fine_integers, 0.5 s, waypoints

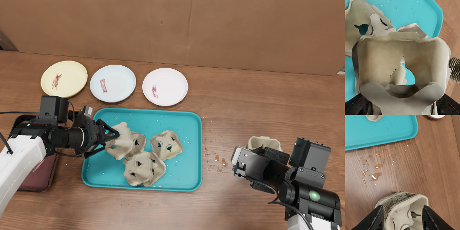R 277 -246 215, 59 28 -76, 81 -26 53, 37. L 323 151 154, 29 -65 -70, 30 -63 72, 62. Camera 51 -42 847, 47 2 -88, 7 -100 2
27673,-24632,21456,21454,17935,9935,3683,32332,15150,15428,22964,5139,1976,6192

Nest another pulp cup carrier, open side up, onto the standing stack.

22470,-14126,24201,24389,18740,17477,3790,26229,7792,21037,18445,3177,1741,2086
